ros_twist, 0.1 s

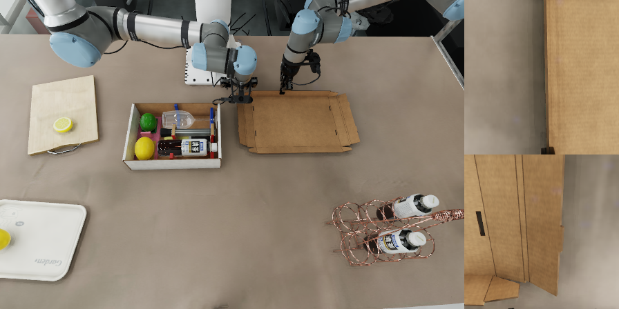R 180 93 44, -46 1 -89, -2 -100 0, 79. L 200 287 39, 7 0 -100, 100 -2 7, 4. Camera 855 -9 799, -43 7 -90, 6 100 5

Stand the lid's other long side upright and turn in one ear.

right_twist: {linear: {x: 0.088, y: 0.011, z: -0.005}, angular: {x: 0.00, y: 0.00, z: 0.00}}
right_gripper: {position: 0.080}
left_twist: {linear: {x: 0.000, y: 0.000, z: 0.000}, angular: {x: 0.00, y: 0.00, z: 0.00}}
left_gripper: {position: 0.000}
